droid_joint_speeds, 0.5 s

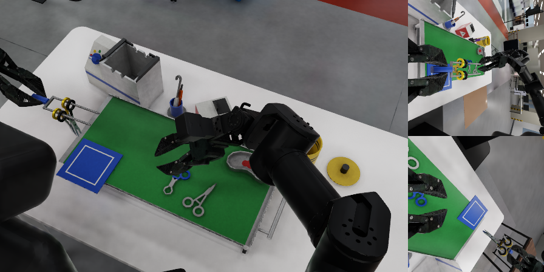R joints -71 -45 90 -89 -24 -16 59, 391 -20 159, -27 69 -67, 78 57 28, 25. L joints -25 79 -42 -88 53 -16 -76, 382 281 232, -1 -91 -42, -100 1 -1, 14. Camera -14 -316 1007, 50 23 -83, 42 -91 0

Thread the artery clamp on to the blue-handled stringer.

[-0.30, -0.02, 0.09, -0.34, 0.76, 0.13, 0.43, 0.73, 0.00, 0.00, 0.00, 0.00, 0.00, 0.00, 0.00, 1.00]
